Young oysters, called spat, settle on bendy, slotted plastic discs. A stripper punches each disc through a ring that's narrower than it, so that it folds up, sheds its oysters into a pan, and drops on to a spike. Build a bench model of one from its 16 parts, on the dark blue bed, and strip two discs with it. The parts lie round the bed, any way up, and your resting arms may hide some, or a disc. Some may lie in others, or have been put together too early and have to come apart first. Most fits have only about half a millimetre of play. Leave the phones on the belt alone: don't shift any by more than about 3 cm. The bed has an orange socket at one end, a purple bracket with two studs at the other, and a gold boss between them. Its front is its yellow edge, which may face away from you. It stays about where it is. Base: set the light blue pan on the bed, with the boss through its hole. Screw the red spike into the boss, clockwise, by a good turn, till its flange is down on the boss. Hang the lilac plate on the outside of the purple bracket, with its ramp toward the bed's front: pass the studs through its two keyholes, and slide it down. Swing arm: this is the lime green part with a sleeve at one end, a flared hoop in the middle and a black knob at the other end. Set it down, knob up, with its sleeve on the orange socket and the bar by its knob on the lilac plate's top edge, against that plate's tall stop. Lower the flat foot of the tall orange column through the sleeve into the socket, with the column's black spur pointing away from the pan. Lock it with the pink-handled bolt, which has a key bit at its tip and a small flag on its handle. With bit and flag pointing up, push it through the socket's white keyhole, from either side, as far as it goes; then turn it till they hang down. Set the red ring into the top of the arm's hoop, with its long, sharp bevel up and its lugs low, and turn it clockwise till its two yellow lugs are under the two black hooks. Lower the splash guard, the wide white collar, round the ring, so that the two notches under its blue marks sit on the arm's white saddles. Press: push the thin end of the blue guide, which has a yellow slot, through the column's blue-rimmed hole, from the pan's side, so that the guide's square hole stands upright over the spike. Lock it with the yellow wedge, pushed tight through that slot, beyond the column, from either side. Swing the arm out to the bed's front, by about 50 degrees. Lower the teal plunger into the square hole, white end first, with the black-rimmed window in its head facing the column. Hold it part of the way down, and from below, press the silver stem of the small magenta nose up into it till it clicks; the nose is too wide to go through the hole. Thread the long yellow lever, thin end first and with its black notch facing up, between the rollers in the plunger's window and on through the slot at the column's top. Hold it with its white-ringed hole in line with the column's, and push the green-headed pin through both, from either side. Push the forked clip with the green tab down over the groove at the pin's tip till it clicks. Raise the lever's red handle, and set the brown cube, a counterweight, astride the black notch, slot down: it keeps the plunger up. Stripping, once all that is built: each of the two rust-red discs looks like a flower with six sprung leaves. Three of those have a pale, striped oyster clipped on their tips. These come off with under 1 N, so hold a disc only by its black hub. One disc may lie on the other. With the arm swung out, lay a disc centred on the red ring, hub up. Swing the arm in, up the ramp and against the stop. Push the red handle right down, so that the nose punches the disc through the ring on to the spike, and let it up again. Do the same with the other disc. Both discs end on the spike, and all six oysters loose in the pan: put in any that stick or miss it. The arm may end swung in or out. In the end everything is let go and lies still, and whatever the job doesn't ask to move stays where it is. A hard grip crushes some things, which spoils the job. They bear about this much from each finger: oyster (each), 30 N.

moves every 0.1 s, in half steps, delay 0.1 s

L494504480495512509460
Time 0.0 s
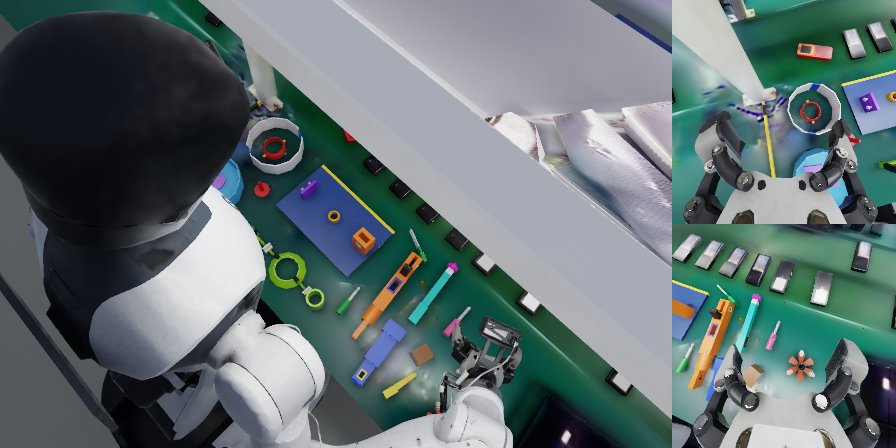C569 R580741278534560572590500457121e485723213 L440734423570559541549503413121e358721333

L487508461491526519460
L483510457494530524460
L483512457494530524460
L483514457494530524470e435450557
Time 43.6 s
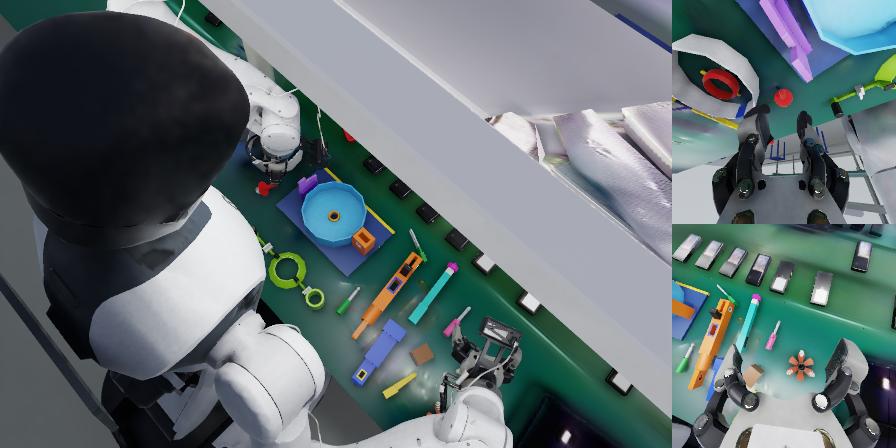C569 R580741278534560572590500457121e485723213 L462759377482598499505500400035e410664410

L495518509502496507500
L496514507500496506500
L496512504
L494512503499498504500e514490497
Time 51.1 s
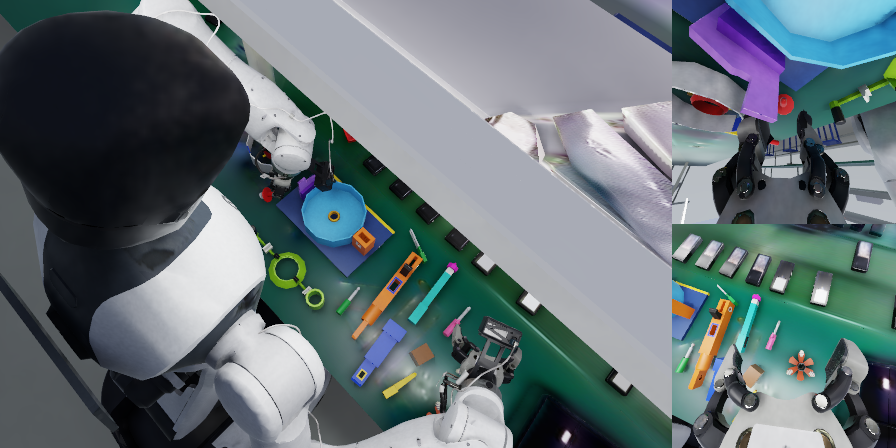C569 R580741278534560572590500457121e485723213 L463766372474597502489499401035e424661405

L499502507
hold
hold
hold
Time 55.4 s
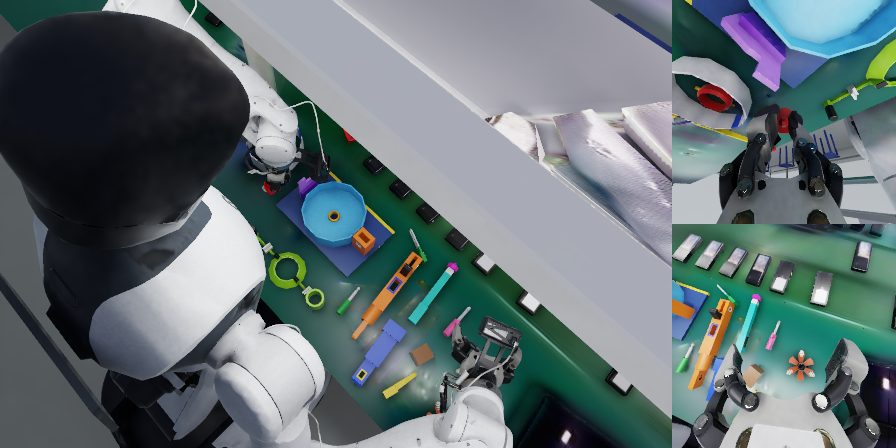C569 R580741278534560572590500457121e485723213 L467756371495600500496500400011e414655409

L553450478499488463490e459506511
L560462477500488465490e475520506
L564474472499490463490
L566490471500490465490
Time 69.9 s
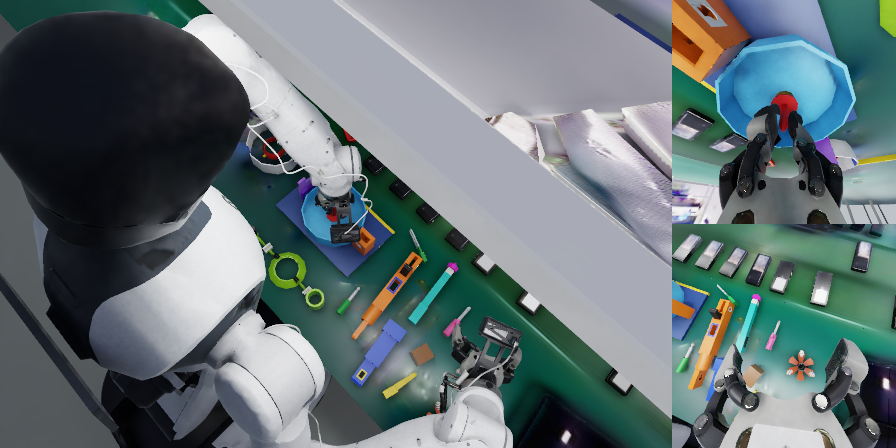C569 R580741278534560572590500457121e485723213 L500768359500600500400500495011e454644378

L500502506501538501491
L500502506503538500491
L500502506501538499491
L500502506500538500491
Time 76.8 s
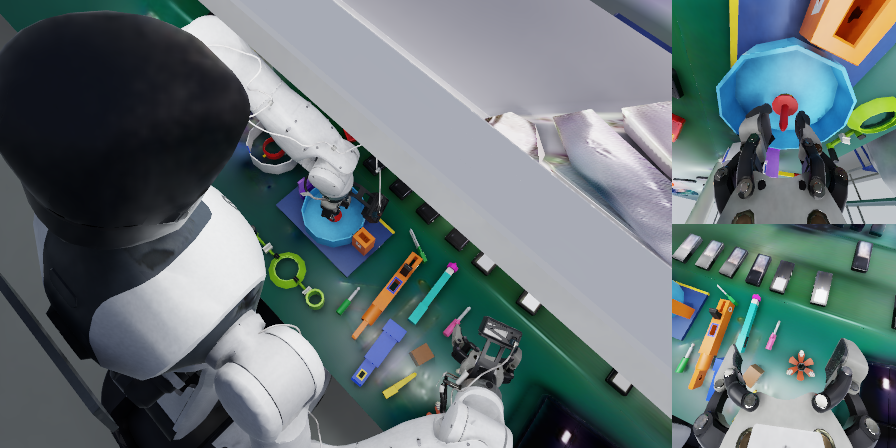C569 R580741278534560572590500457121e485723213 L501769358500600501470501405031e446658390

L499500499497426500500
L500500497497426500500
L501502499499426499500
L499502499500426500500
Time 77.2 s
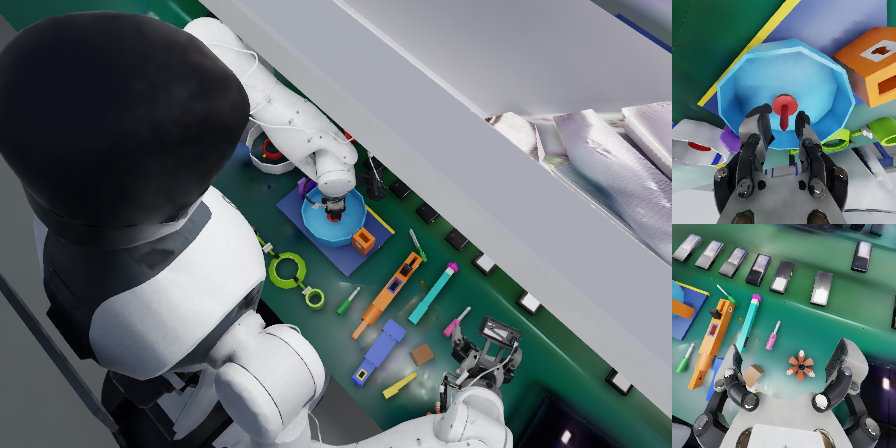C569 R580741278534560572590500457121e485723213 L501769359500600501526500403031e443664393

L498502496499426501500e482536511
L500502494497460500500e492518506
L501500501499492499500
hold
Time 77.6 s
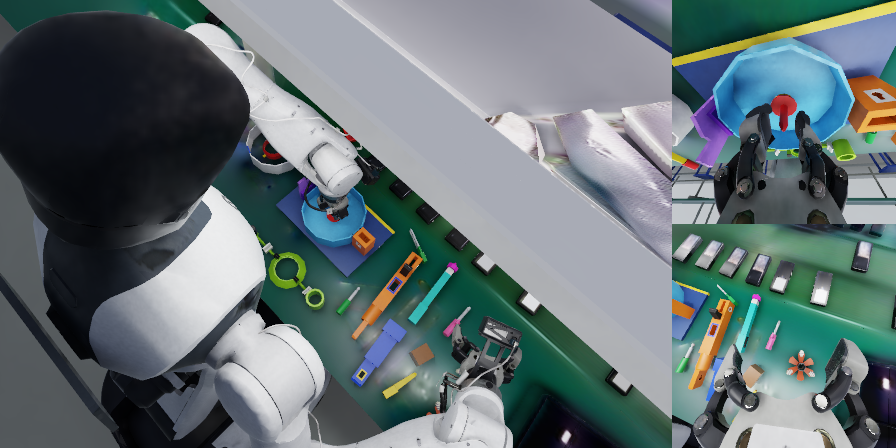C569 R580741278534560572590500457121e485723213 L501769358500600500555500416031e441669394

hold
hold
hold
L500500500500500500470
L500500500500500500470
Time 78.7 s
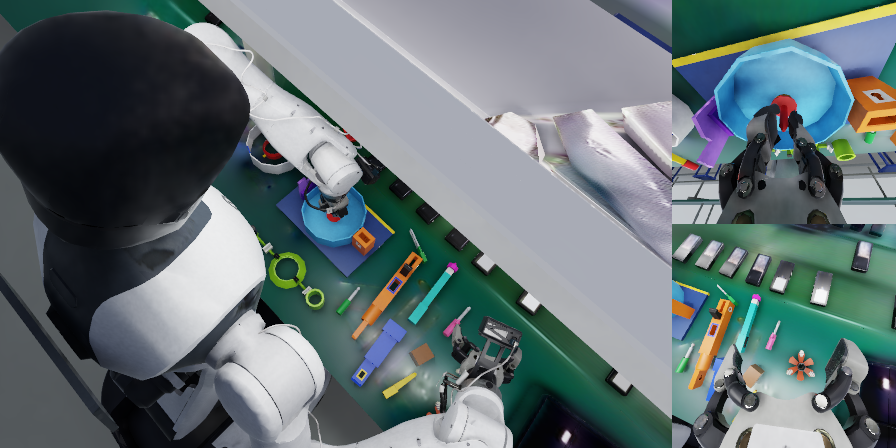C569 R580741278534560572590500457121e485723213 L501769358500600499551499414012e441667394

L499500501503540500490
L499500501503540500490e521460484
L499500501501540501490e521464484
L499500501501540501490
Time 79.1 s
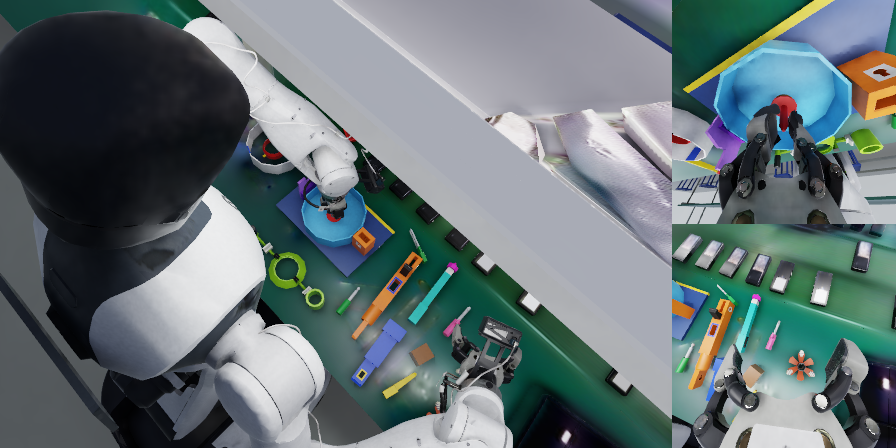C569 R580741278534560572590500457121e485723213 L501769358500600500524499403012e444662392

L499502501501538501490
L499502501501538501490
L499500501500538500490
L499500501500538500490
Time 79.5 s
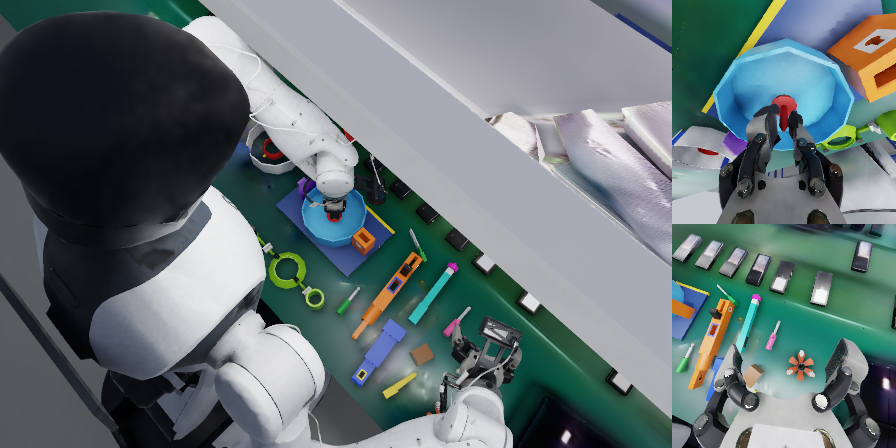C569 R580741278534560572590500457121e485723213 L501769358500600499495499400012e446658389

L499500501501538501490
L499502501501540501490
L500502503501540501490
L499500504501538499490
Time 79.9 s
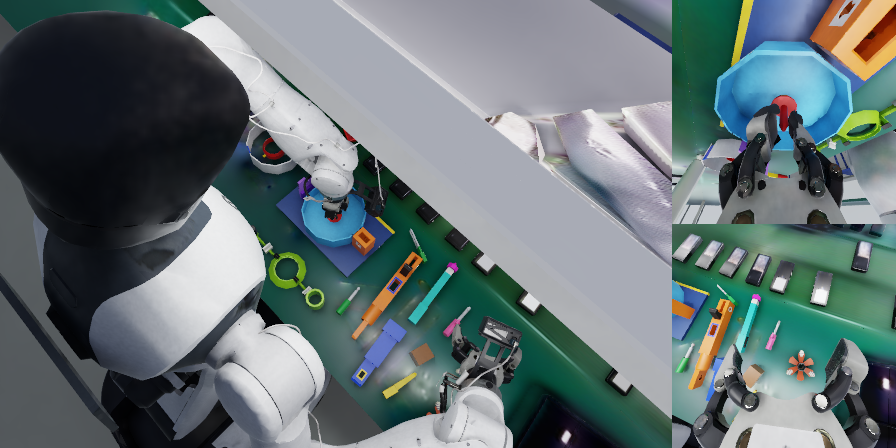C569 R580741278534560572590500457121e485723213 L501769358500600499466499406012e448655388

L499500504501538499490
L500502503501538501490
L500502503501538501490
L499502504503538500490
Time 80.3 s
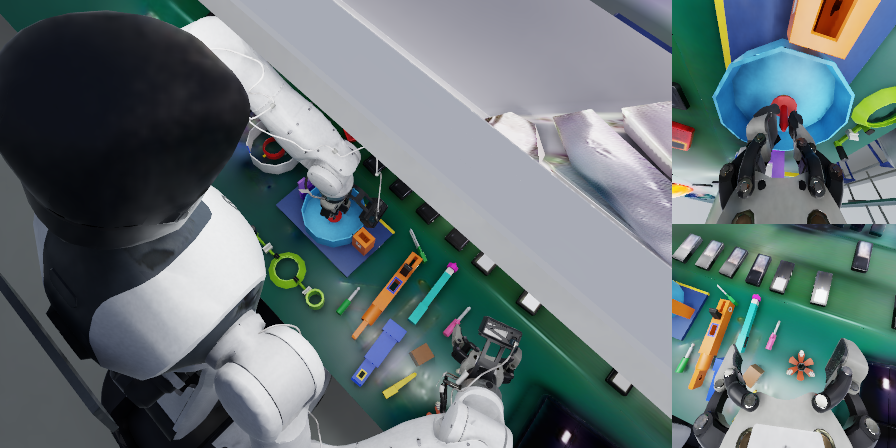C569 R580741278534560572590500457121e485723213 L501769358500600499441499419012e449653386

L499500504501538499490
L499502504500538500490
L499502504501538501490e509486484
L502502504503538500490e509486484
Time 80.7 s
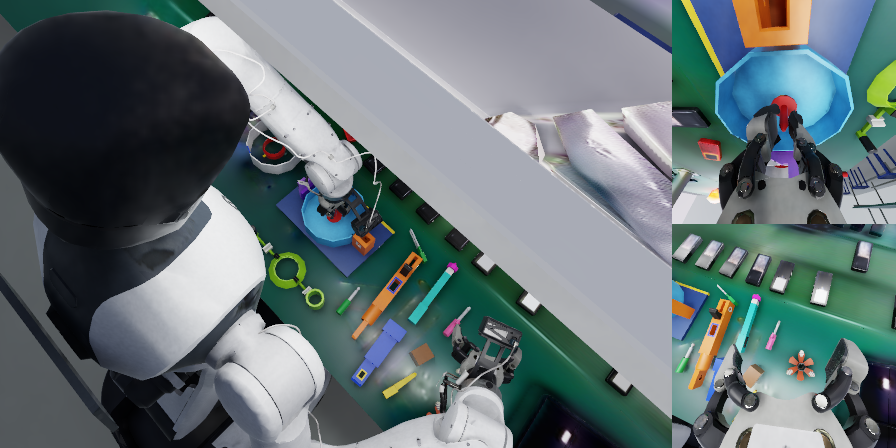C569 R580741278534560572590500457121e485723213 L500769358500600499420499439012e450651385

L500502506503538500490
L499502504501538499490
L499502504501538499490
L500502506501536501490
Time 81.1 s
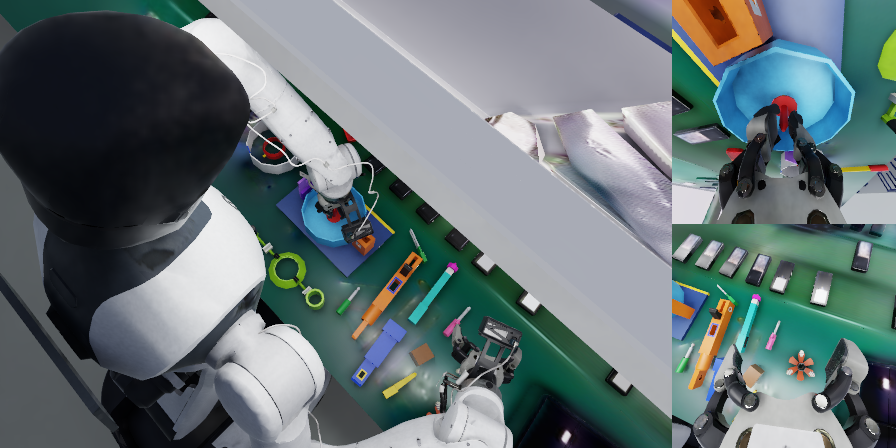C569 R580741278534560572590500457121e485723213 L500769358500600499406500465012e451650383

L502502504501538501490
L502502504503538500490
L502502504501536499490
L502502504501538499490
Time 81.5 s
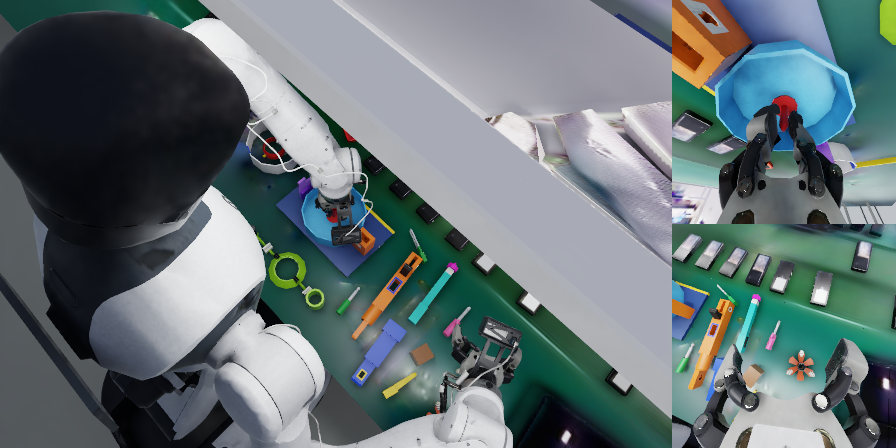C569 R580741278534560572590500457121e485723213 L500769358500600500400500493012e452649382

L500502503500538500490
L500502503500538500490
L500502503503536500490
L500502503503536500490
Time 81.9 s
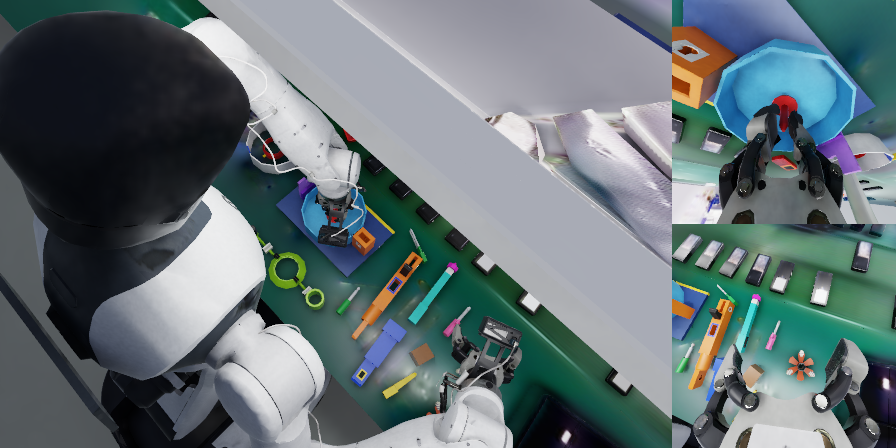C569 R580741278534560572590500457121e485723213 L500770358500600500402500521012e452649382

L500502503500538500490
L500502503500538500490
L502502504501538499490e512482478
L502502504501538499490e513480474
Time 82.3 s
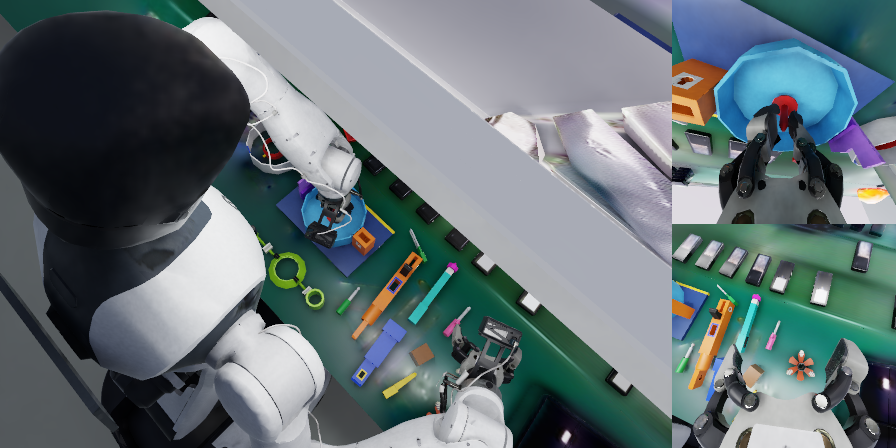C569 R580741278534560572590500457121e485723213 L500770358500600499412500548012e453647380

L502502504503540500490
L502502504501538499490
L502502504500538500490
L500500503500538500490
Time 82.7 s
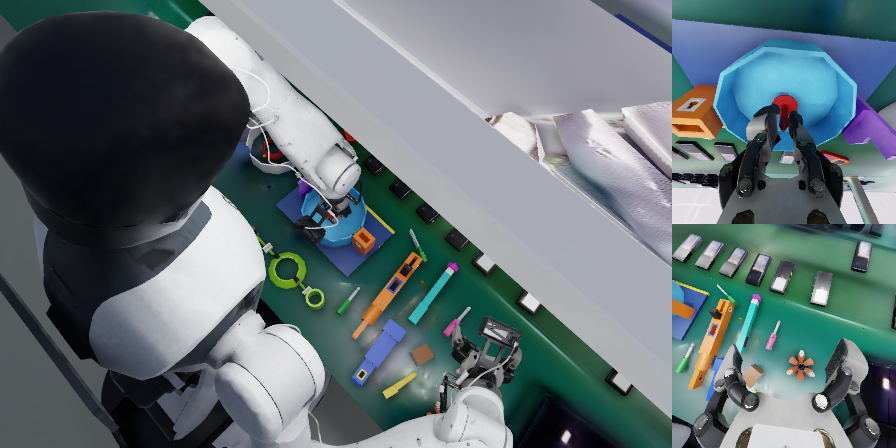C569 R580741278534560572590500457121e485723213 L500770358500600499430500572012e454644376

L500500503501538499490
L500500503501538499490e501498499
L500500503503538500490e499502501
L502500504500538500490
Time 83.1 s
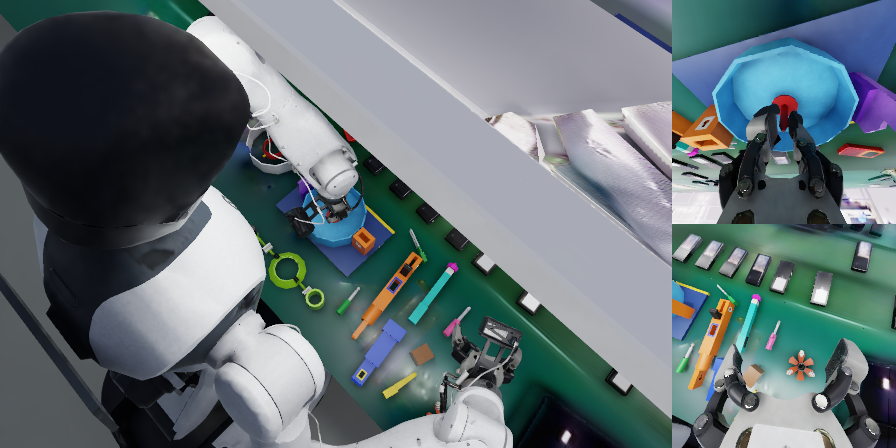C569 R580741278534560572590500457121e485723213 L500770358500600500453500589012e455643374

L502500504500538500490
L502500504500538500490
L502500504503522500490
Le499504504
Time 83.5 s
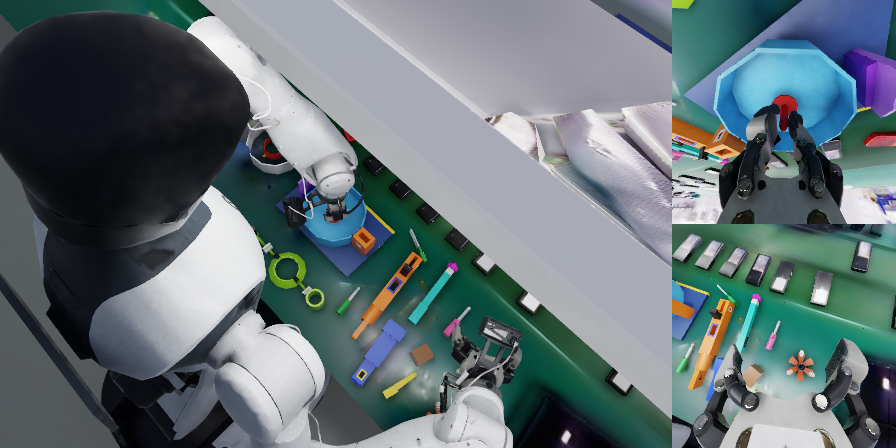C569 R580741278534560572590500457121e485723213 L500770358500600500476500597012e456643374

Le496504510
hold
hold
hold
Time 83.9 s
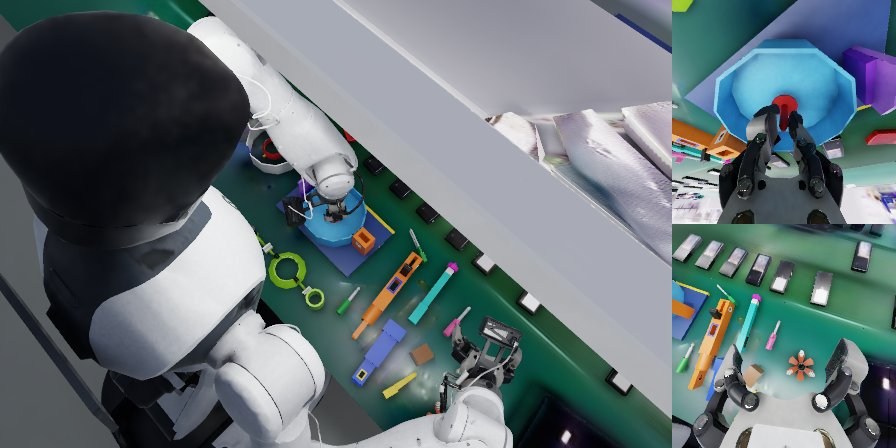C569 R580741278534560572590500457121e485723213 L500770358500600500476500597012e456643374

hold
L502500504500516500490
L500500506500534500490
L500500503500540500490
L500500503500538500490e499500504
L500500503500538500490e496502507
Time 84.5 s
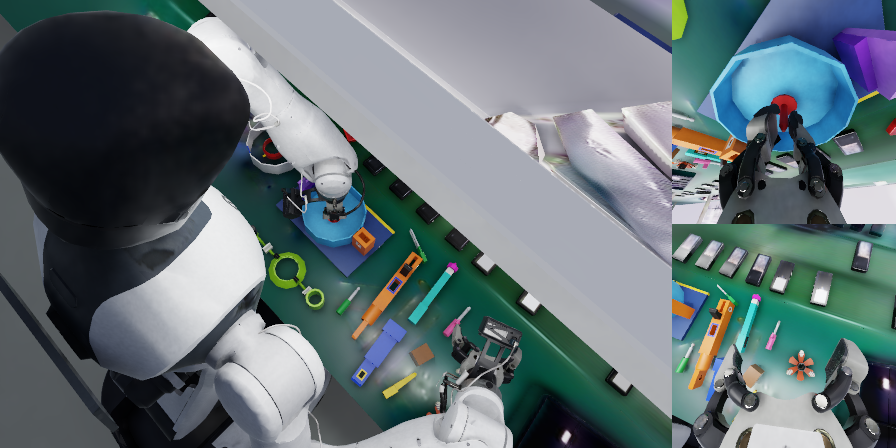C569 R580741278534560572590500457121e485723213 L501770358500600500503500600012e456642372

L499500501500538500490
L499500501500538500490
L499500501501540501490
L500498503501540501490e496504507
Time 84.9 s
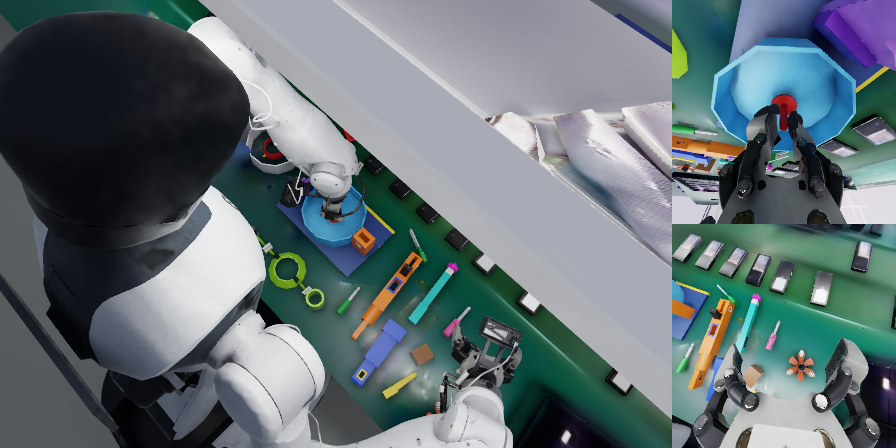C569 R580741278534560572590500457121e485723213 L501770358500600500531500595011e456642373

L499498504501540501490e495506514
L499500501500520500490
hold
hold
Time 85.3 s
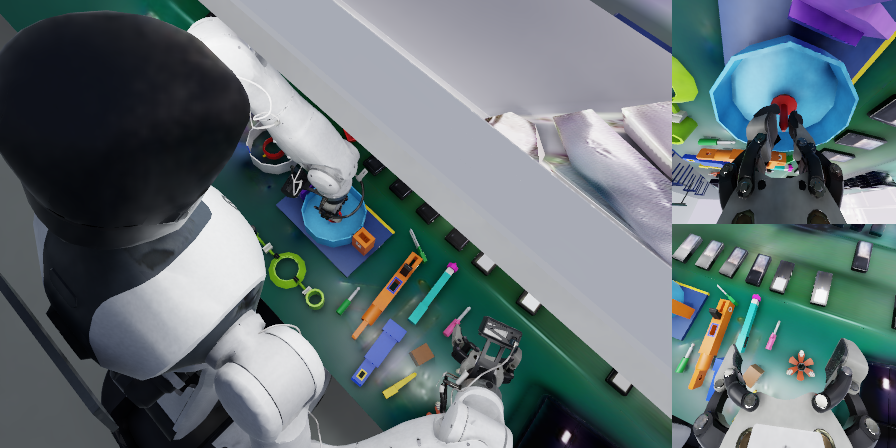C569 R580741278534560572590500457121e485723213 L501770358500600500547500588012e456643373

hold
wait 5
R476506516486504506460 L500500503500500500514
R452512534474506514460 L500500503500500500512
R459504532482500508460e508478471 L499500501500500500509
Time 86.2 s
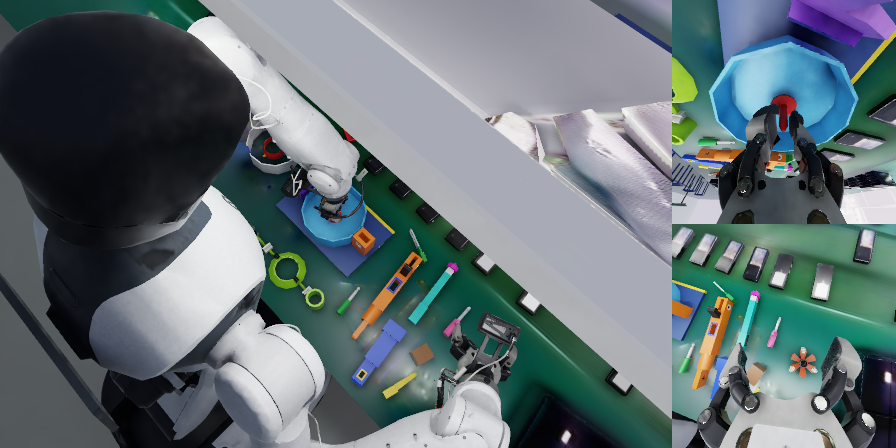C569 R575743280533569565588501453091e486722212 L500770359500600501547499588022e455642374

R463508531482500508465e519472465 L501480493e488494519
R449522531471506514477 L501460493e481480523
R459512530480500509489 L504468493
R461510532483500509500e544466473 L503468494
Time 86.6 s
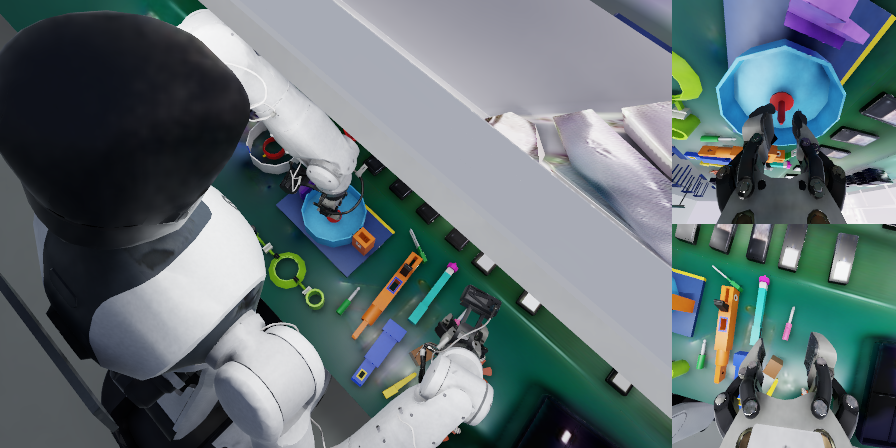C569 R567745286529579554587500452057e490718208 L501765359500600501547499588023e453640376

R454520534474506514500e571454471 L500460494
R458516527479498511500 L503470494
R467514527483500509500 L490490466494508492526
R464518527479506511500e576460497 L477504437488516483526e486490515
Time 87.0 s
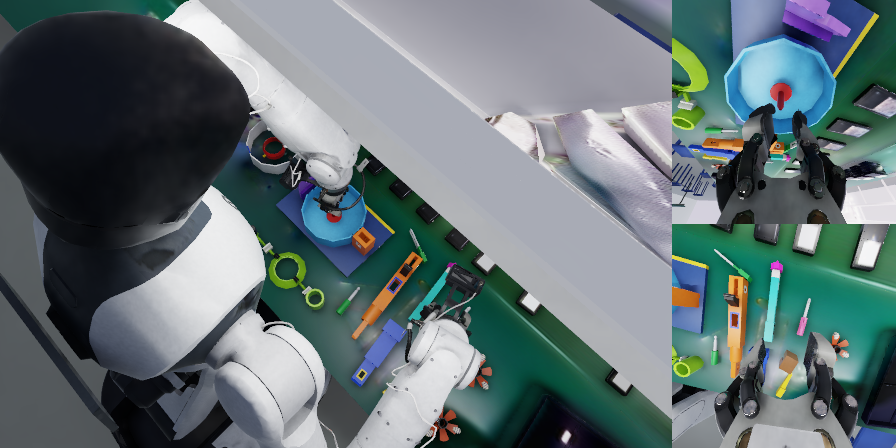C569 R560749291524589539585501447056e501712205 L500760357503600500548499588032e451636377

R461516532482500511500e583448496 L472504436488518486516e486492515
R464518527479500511500 L471506434487518488500
R461524527476504514500 L472506430485518484500
R467518529481502512500e573470536 L471506437487516488500
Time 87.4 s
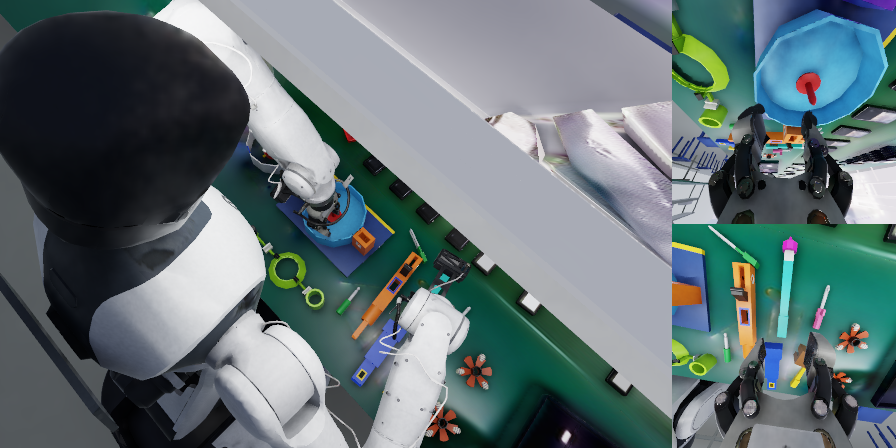C569 R552753296516596524583500444056e516705208 L496761344515598490559499581048e450635379

R470520529482502511500e583448537 L470508436487516488500
R470526526478504512500 L472512430484518485500e511500485
R472524524479502511500 L468512435485516489500e515498478
R478522523482502511500 L468514443491514492500
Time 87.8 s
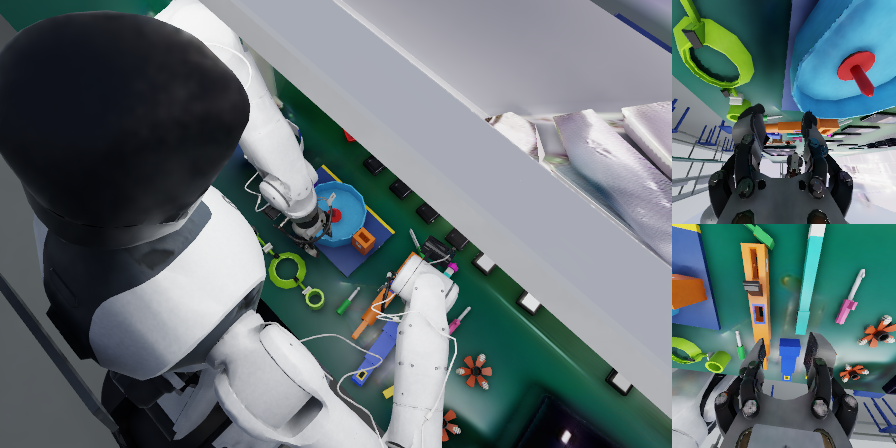C569 R544759302507599511581501442056e530698218 L491763332523595479568500573048e450636378

R475526523481504512500 L470514436490514490500
R478526523482504511500 L467516433489512495500
R489512517490502505500 L476512458493508499500e516508477
R495512511492502503500 L483512465e517506473
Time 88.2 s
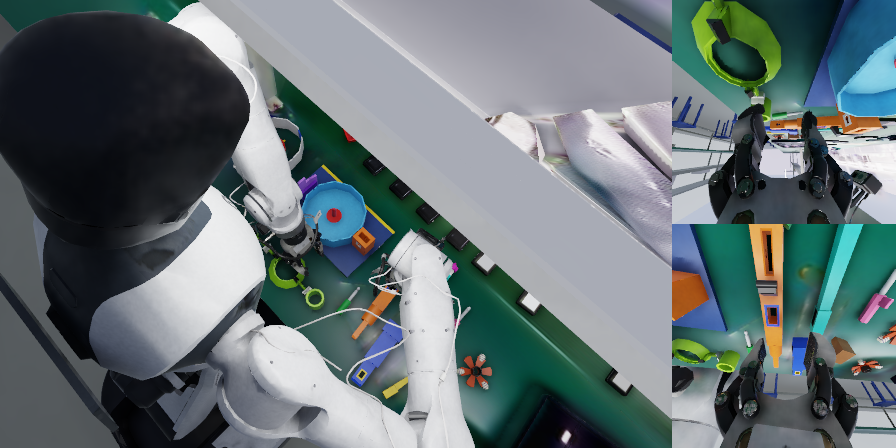C569 R539764305500600499579500439056e539694228 L486766321526592471573500568048e453638376

R489516509490502507500e518488533 L483514468
R489518509490502507500 L483512462
R497512509493502504500 L485510467
R495512506494502503500 L488508472
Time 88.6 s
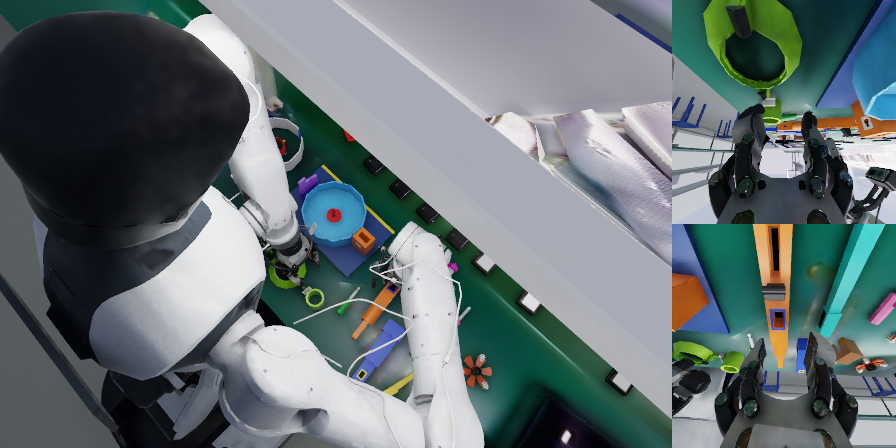C569 R537767307495600493579500438056e542692234 L484768316526592472573500568048e456640372

R495510506496502502500 L489506476
R493508504497500503500e512484517 L492504479
R496506504497500503500e513478515 L492504482
R504504501496502502500 L492504485
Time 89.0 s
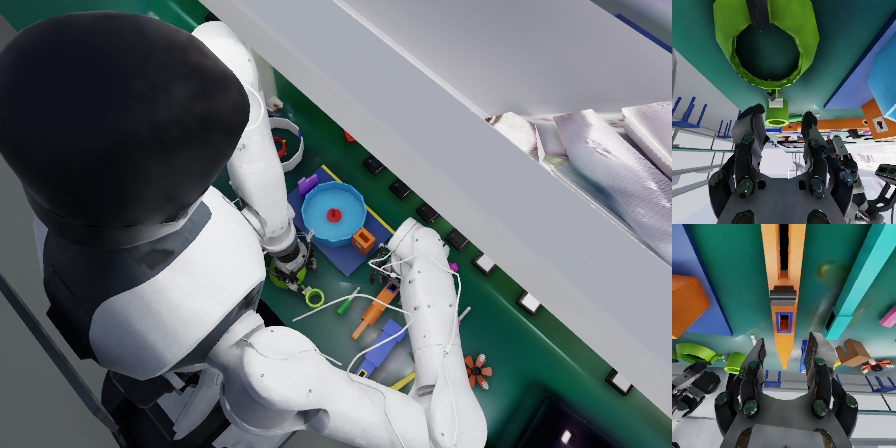C569 R536769308492599491578500438056e543692237 L483769314526592472573500568048e457642371

R500504503 L492504485e500516506
R496506502496500502500 L492504482e502516507
R496504502e510482515 L494502483
Re510480510 L495500490
